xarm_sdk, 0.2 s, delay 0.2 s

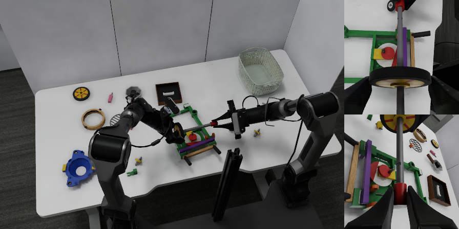R 266 -92 129, 27 85 -45, 81 5 58, 16. L 244 66 146, -3 -59 -80, -97 -19 17, 73. Camera -433 230 1231, 57 -12 -81, -21 -98 0
right.set_servo_cartesian([265.5, -91.6, 129.1, 128.0, -42.5, 134.6])
right.set_gripper_position(138)
left.set_servo_cartesian([243.9, 66.2, 146.5, 167.8, -34.6, -71.8])
left.set_gripper_position(622)

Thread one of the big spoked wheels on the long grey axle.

right.set_servo_cartesian([264.5, -80.7, 133.0, 127.9, -41.5, 134.0])
right.set_gripper_position(0)
left.set_servo_cartesian([248.2, 54.3, 146.5, 168.2, -35.0, -71.6])
left.set_gripper_position(276)
